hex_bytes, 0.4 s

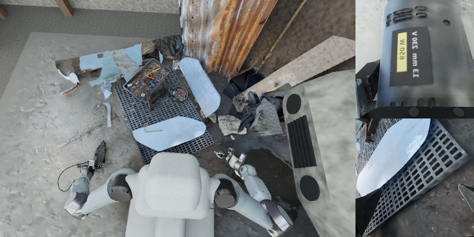R 319 1368 237, -58 57 59, 72 70 3, 101. L -634 1510 183, 7 72 69, 100 -1 -8, 86. Camera 1501, 1 94 34, 100 -2 0

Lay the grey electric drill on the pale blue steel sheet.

800800800800800800000A557F85C07FC7FA8038CD
